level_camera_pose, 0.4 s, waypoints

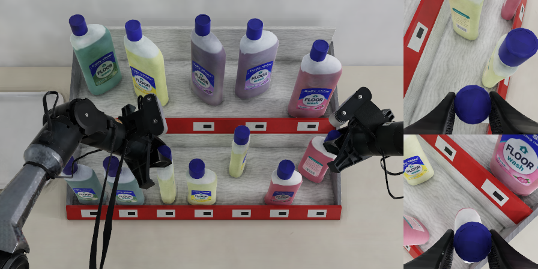R 263 785 415, -39 83 41, 73 0 69, 31. L -77 784 385, 55 82 14, 27 -1 -96, 30. Camera 967, 0 88 48, 100 0 0
R566696354461583541573500569031 L481696346555582514527499404030

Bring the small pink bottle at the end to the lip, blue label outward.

R565693353468581549583499555000 L480692346551581529548500412000
